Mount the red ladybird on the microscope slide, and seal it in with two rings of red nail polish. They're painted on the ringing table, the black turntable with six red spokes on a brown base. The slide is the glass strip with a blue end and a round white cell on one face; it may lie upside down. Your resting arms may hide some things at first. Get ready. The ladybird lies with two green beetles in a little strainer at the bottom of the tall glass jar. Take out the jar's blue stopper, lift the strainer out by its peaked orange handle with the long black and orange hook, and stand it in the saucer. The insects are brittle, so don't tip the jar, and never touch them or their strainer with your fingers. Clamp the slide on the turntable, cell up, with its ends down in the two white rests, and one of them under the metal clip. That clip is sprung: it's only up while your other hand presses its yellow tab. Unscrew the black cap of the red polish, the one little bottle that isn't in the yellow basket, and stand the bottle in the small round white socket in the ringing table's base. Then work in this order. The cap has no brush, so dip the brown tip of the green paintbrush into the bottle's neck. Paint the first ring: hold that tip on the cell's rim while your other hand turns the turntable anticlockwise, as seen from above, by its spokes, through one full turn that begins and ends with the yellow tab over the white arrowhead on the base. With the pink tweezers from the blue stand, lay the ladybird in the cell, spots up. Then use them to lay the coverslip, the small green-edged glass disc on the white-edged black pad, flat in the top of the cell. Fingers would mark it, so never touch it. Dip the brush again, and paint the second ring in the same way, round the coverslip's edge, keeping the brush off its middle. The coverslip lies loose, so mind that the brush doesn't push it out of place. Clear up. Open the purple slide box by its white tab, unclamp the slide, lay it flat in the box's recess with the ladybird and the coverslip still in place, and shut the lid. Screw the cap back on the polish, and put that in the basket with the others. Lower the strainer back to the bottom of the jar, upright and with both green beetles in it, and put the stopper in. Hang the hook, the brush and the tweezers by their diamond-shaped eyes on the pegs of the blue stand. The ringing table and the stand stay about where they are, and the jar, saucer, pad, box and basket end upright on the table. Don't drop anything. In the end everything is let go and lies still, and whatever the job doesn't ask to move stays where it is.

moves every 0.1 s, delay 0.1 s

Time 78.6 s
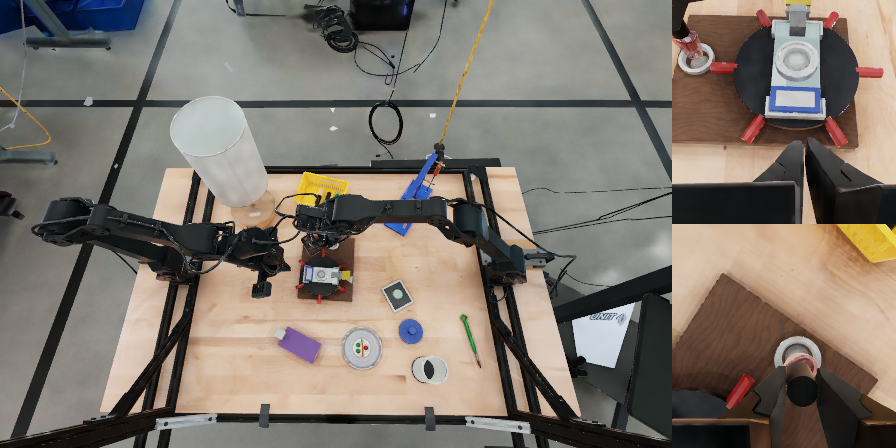C565 R494714337485597521585502552014 L466709312564577498498499400000

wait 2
R500505500
R501508501
R501508501
R500506502
R499502501
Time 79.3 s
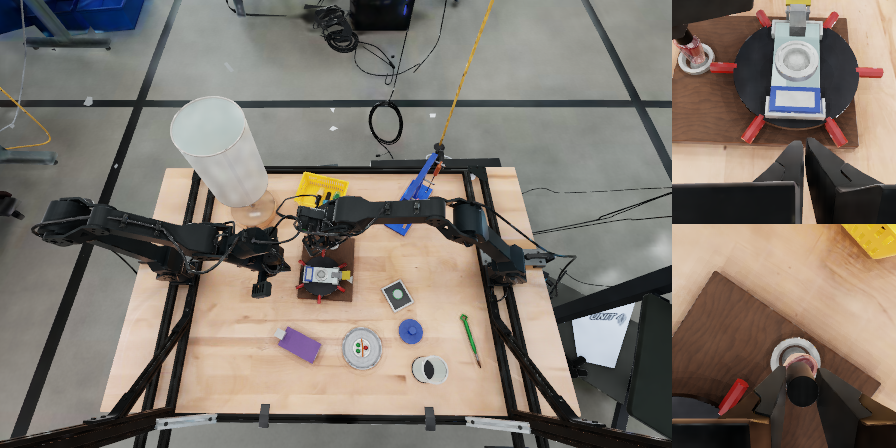C565 R494717338485597521586502552014 L466709312564577498498499400000

R500503500
R501505500
R500506500
R499505500
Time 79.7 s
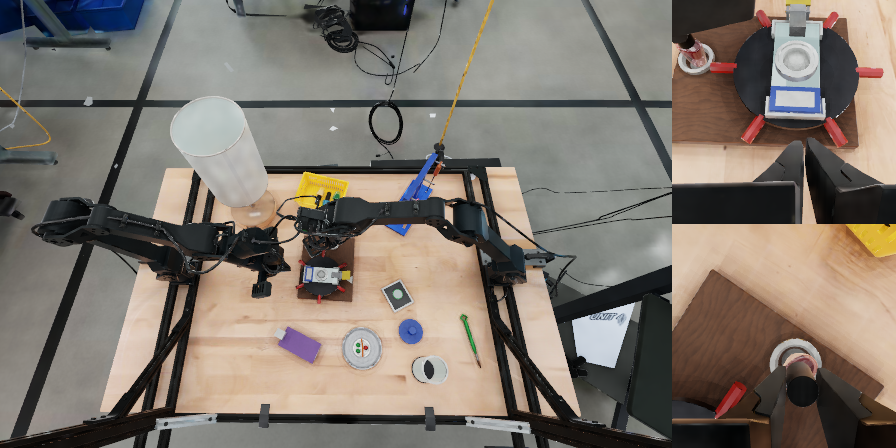C565 R494718338485597521586502552014 L466709312564577498498499400000

R500503500
R501502500
R501503500
R500502500
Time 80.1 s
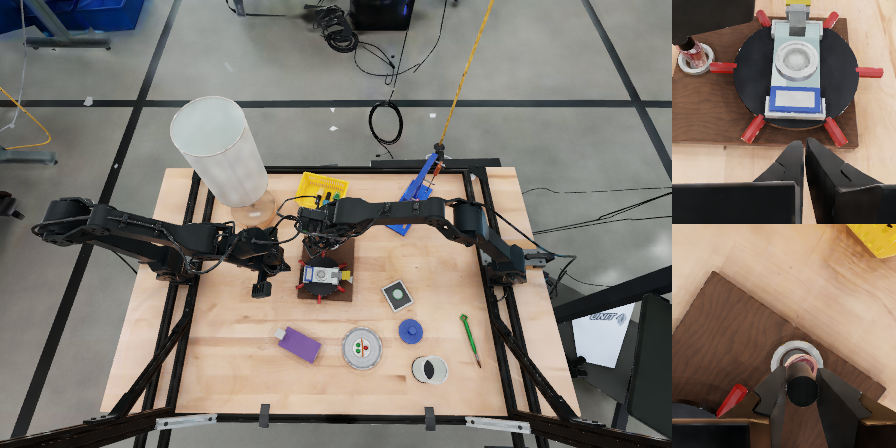C565 R494718338485597521586502552014 L466709312564577498498499400000

R500502500
hold
R501503500
R501503500
hold
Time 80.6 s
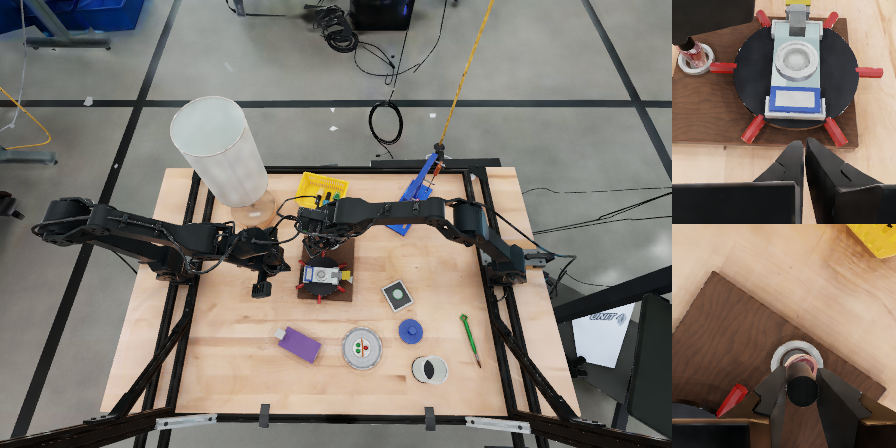C565 R494718338485597521586502552014 L466709312564577498498499400000

R501502500
R501502500
R500502500500492499490
R500502500500484499490
R500503500500480499490
R500502500500480499490
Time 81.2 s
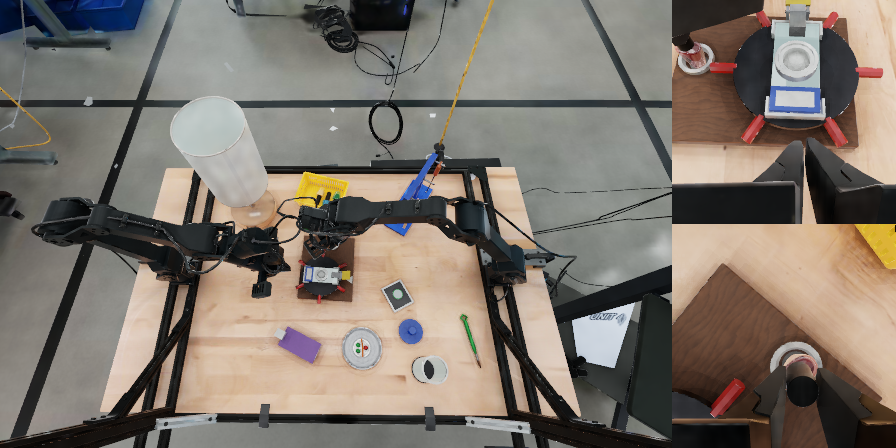C565 R494718338482597518575502566014 L466709312564577498498499400000

R501502500500480499490
R501502500500480499490
R501502499500480500490
R501503499501480500490
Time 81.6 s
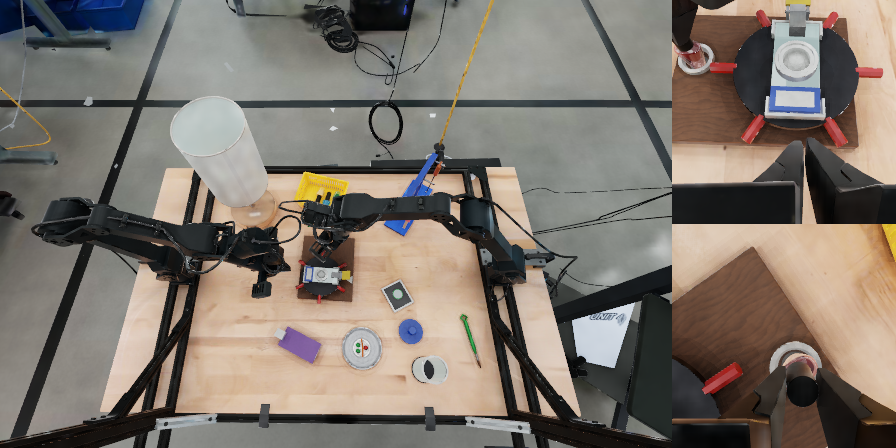C565 R494718338478597513555502584014 L466709312564577498498499400000

R500503499501480499490
R501502499500480499490
R500501499500480500490
R501502499500480499490
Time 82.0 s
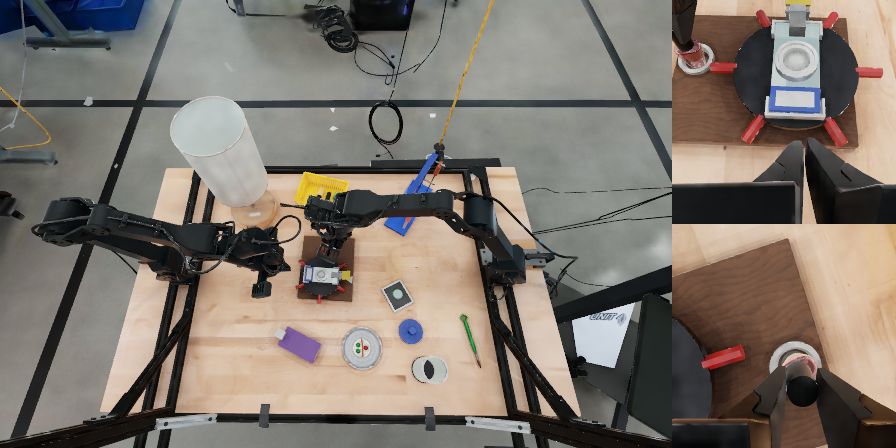C565 R494718338475597506530501596014 L466709312564577498498499400000

R501502500500480499490
R500502499500480500490
R501502500501480500490
R501502500501480499490
